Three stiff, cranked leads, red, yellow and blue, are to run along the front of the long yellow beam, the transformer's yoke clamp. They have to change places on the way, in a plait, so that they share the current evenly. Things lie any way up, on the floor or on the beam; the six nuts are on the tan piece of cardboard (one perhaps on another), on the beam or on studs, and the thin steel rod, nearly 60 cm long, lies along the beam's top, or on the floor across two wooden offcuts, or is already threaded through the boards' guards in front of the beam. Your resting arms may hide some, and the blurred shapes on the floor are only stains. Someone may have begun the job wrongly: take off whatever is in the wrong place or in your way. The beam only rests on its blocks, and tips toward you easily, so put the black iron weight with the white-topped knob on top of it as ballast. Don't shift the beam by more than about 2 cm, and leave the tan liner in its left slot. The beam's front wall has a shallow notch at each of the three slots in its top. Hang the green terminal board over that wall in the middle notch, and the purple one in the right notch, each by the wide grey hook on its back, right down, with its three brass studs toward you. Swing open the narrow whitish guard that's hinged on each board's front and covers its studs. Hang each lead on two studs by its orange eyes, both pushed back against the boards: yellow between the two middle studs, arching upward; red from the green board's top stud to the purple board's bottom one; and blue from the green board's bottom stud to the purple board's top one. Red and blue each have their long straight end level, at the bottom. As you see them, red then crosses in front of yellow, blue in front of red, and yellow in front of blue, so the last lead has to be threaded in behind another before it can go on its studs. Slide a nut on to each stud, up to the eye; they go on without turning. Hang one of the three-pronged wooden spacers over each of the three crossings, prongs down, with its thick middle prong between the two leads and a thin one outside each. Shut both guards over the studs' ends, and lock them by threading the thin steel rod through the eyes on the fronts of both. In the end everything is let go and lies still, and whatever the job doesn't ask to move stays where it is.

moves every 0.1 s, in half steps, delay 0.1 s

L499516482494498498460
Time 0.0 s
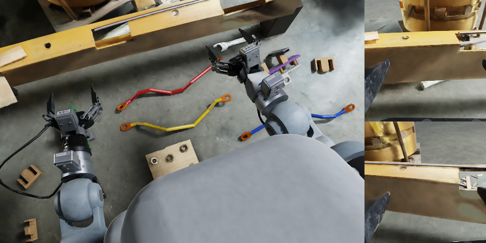C580 R526708348453528584587501548102e610681208 L428705310479526594598500522102e464682150

L498534462491496496460
L497546449487494495463e489462463
L496548445485494494482e481458462
L501548444484496496493
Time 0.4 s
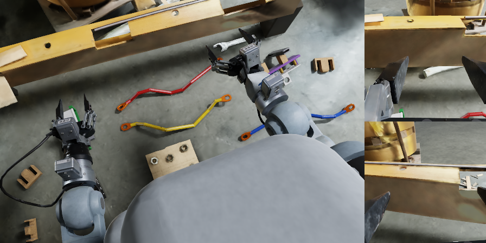C580 R526708348453528584587501548102e610681208 L427712303477533592597499525060e464677146

L500550446485494494500
L496552445483494493500
L497552443483494493500e490464472
L495550442484494496500e485462472
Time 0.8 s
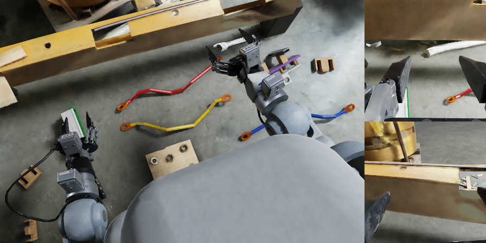C580 R526708348453528584587501548102e610681208 L427722292475543587596497529056e464671140

L499550444484496496500
L499552444485494494500
L495552442485494494500
L495554442483494493500e496472483
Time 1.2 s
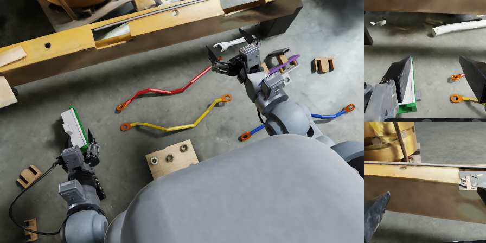C580 R526708348453528584587501548102e610681208 L427731281474553581595497532056e463664136

L495554442483494495500e491474485
L497552443484494496500
L500554442483494493500
L498554441483494493500
